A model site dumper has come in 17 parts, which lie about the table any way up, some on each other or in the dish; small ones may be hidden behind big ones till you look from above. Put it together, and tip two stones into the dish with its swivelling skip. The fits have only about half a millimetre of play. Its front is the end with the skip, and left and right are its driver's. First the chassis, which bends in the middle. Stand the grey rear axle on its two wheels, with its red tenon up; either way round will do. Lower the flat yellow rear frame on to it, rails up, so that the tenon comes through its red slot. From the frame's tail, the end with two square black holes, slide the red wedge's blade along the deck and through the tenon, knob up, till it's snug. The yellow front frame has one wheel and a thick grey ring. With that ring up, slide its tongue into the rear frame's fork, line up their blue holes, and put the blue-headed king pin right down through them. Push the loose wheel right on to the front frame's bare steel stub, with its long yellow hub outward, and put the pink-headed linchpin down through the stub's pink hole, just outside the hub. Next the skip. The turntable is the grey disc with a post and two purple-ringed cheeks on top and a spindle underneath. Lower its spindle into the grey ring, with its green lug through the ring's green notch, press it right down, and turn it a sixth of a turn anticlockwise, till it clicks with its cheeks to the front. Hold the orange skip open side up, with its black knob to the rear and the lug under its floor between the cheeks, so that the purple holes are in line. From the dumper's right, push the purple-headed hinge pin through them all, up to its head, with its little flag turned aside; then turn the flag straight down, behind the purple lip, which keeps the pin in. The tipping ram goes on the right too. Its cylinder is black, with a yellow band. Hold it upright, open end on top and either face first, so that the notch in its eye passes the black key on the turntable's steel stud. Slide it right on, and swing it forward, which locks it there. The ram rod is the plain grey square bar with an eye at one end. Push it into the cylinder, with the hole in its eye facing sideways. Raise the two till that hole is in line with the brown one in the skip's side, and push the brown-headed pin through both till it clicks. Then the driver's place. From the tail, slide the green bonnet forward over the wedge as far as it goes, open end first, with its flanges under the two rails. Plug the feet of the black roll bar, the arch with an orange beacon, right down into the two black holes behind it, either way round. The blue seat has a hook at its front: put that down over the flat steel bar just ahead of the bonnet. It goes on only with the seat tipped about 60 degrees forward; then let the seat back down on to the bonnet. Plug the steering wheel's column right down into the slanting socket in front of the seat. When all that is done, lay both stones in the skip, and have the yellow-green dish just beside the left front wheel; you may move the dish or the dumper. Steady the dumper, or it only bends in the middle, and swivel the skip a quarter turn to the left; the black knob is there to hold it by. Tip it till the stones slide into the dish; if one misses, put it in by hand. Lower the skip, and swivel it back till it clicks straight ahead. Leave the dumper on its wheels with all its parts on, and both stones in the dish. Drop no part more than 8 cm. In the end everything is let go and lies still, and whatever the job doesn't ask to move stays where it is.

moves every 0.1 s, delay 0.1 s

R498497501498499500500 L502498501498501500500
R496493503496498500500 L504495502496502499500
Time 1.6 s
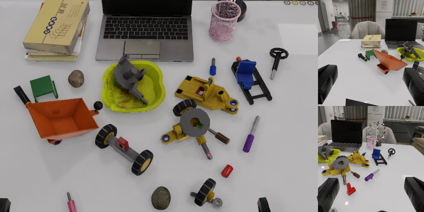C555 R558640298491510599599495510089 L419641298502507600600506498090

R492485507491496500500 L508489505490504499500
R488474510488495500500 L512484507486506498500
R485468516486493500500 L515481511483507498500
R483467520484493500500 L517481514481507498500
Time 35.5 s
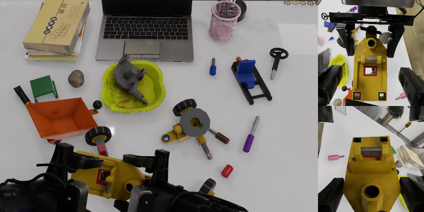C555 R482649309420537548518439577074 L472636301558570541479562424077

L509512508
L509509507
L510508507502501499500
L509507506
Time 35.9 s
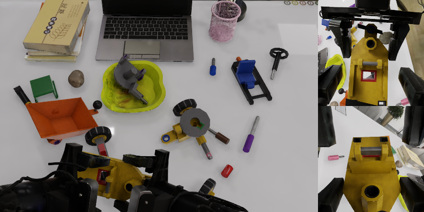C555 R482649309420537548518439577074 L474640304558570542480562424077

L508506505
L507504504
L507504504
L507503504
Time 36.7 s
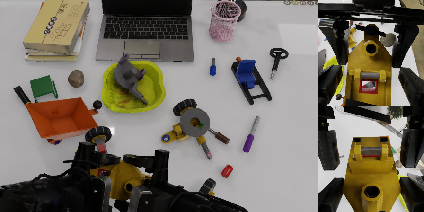C555 R482649309420537548518439577074 L478645306558570542481562424077

L502498500
L501497500
L501497500
L501497499
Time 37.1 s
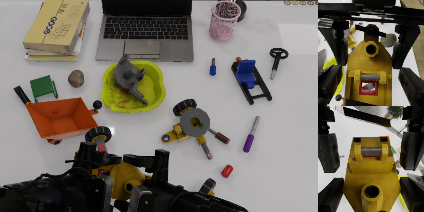C555 R482649309420537548518439577074 L478645307558570542480562424077

L501498500
L501498500
hold
hold
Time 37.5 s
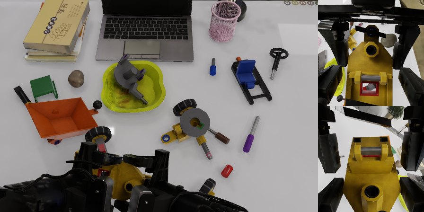C555 R482649309420537548518439577074 L479645307558570542480563425077

hold
L499498499
L499497499
L499497499
L499497499
L499498499500500499460
L499498499500500499460
L499498499500500500460
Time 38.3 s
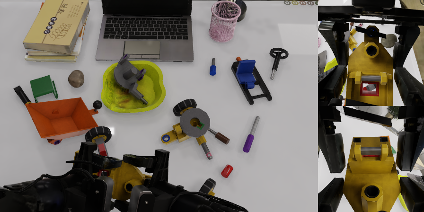C555 R482649309420537548518439577074 L479645307559569542480563425059

L499499500500500500460
L499498500499500500460
L499499500499500500460
hold
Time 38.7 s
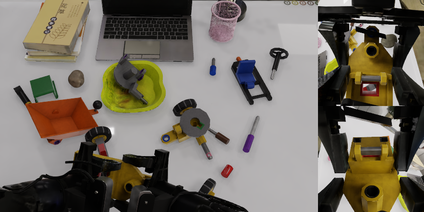C555 R482649309420537548518439577074 L479645306559569542480563425054

hold
hold
hold
R501501501500499500514
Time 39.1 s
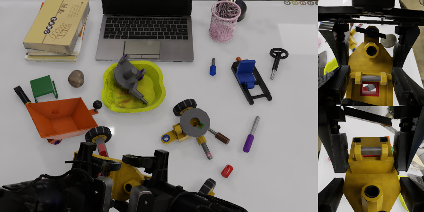C555 R482649309420537548518439577074 L479645306559569542479562425054

R501501501500499500514
R501501501500500500512
R501503500 L501498502
R501503500 L501498503
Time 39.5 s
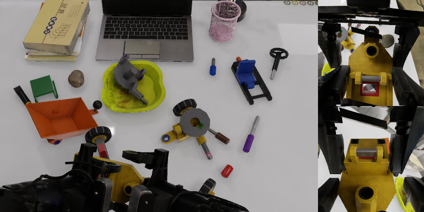C555 R481648309419536547518439577087 L478645305559570540478561424054

R501503500 L501498503
R501503500 L501498503
R501503500 L501498502
R501503500 L501498502
R502503499 L500498503
R507500496 L500499502
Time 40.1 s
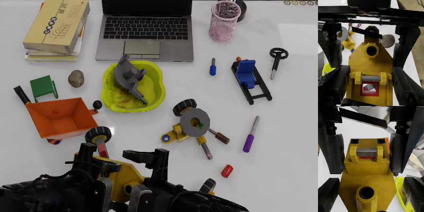C555 R481648309420536547518439577087 L478645306559570541479562424054

R512498492
R516497490
R516499489
R514501490
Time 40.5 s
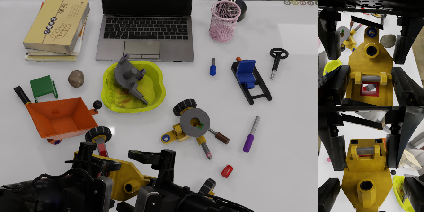C555 R485645308420534548520439577087 L479645306559570541480562424054

R512503492
R510503493
R508505494
R508505494
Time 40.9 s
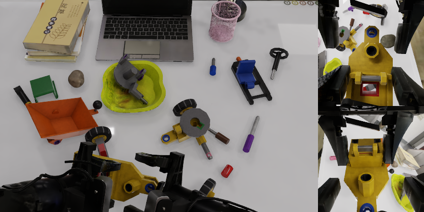C555 R488643306419534548520439576087 L479645306559570541480562424054

R508506495
R509505494
R507506495498499498500
R505507497498499497500
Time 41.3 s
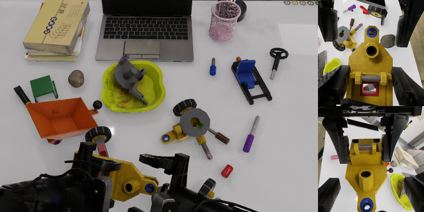C555 R490642305419534548520438576087 L479645306559570541480562424054

R503509498498500497500
R502509498499500497500
R502508499
R502508498
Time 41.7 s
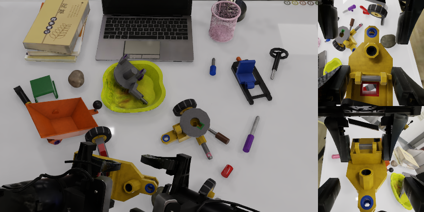C555 R490642304419534548519438576087 L479645306559570541480562424054

R501507498
R500506499
R500504500
R500503500
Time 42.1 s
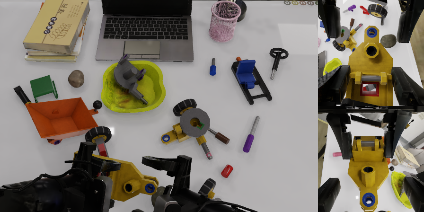C555 R491643304420535548519438576087 L479645306559570541480562424054

R500503500
R500502500
hold
hold
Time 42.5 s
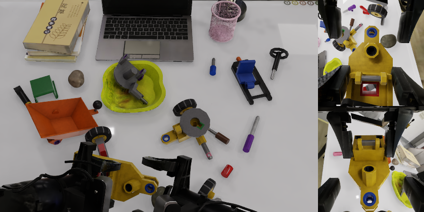C555 R491644304420536548518438577087 L479645306559570541480562424054

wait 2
L496498502499499500490
L492497504497498500490
L483494507494496500490
L476489510492494500490
L471485508489493499490
L468481506488493498490
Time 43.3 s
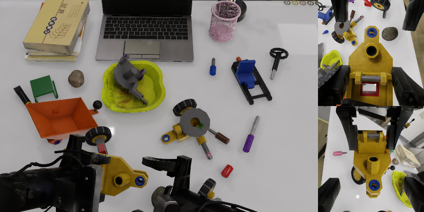C555 R491644304420536548518439577087 L472644310555573541484557420054

L466478503487493497490
L467475501486493497490
L479470504486492495490
L491467509486491493490
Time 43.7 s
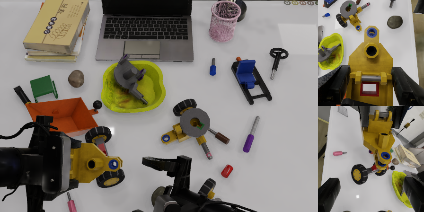C555 R491644304420536548518439577087 L460636314552577538494548412054

L506466517486488492490
L516468524486487492490
L523470527486485491490
L527470527486486491490
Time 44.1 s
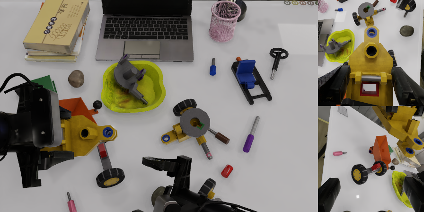C555 R491644304420536548518439577087 L461624322551577539511539408054

L529471525487485490490
L529471524488485490490
L527484520488487492490
L524495517488489494490
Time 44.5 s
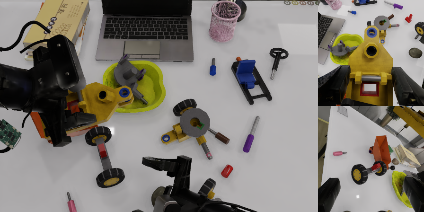C555 R491644304420536548518439577087 L469615334551577539531526409054

L517516510489495498490
L511529504490499500490
L506531499492502501490
L504533496493503501490
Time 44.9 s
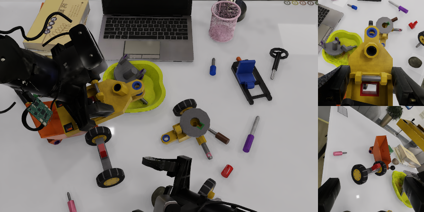C555 R491644304420536548518439577087 L474622339548581533539515409054

L504534494494504501490
L504535493494505501490
L503523493495504500490
L502519491496504499490
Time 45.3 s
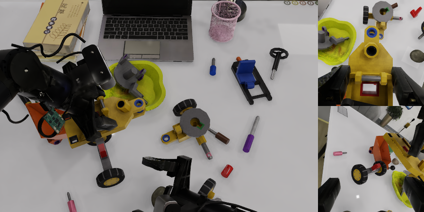C555 R491644304420536548518439577087 L474636339545585526536509407054

L502516490496503499490
L502516490496503499490
L501514490496503499490
L501510490496503499490
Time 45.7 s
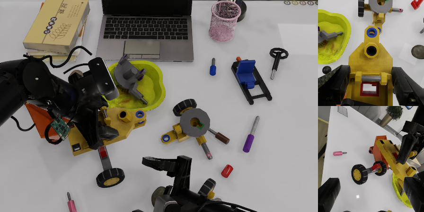C555 R491644304420536548518439577087 L474644339544587522534506406054

L501506489497503499490
L502503489497502498490
L501503489497502498490
L502503489497502498490
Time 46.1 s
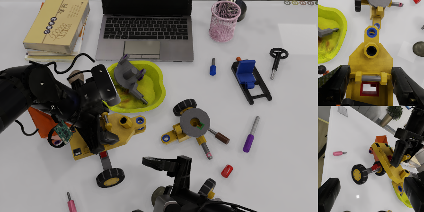C555 R491644304420536548518439577087 L474648338544588520533505406054

L501503489497503498490
L501502489497502499490
L501499489497502498490
L501496490497502498490
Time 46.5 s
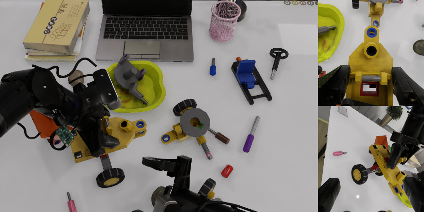C555 R491644304420536548518439577087 L474651338544588518532504405054

L501494490498502498490
L501494490498502498490
L501493490498502498490
L501493490498502498490
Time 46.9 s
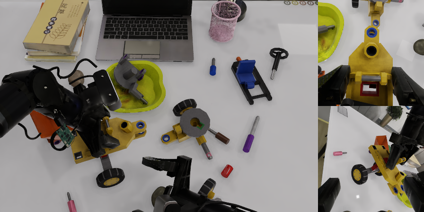C555 R491644304420536548518439577087 L474651338544588518532503405054

L501494490
L500494492
L500495494
L500497497
